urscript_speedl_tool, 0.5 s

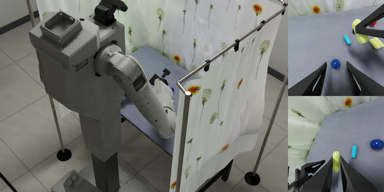R 76 1876 1955, -15 60 79, 76 58 -30, 19. L -17 1924 1962, 63 67 38, 53 -1 -85, 53. Base. Head 0 57. Camera 1989, 0 72 70, 100 0 0

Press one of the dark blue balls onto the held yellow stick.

speedl(in_tool([-0.028, 0.019, -0.063, 0.31, 0.17, -0.03]), a=5) # right
rq_move(246) # right
speedl(in_tool([-0.009, -0.005, 0.012, 0.00, 0.00, 0.02]), a=5) # left
rq_move(101) # left
set_base([0.000, 0.000, 0.000])
set_head([0.00, 0.00])
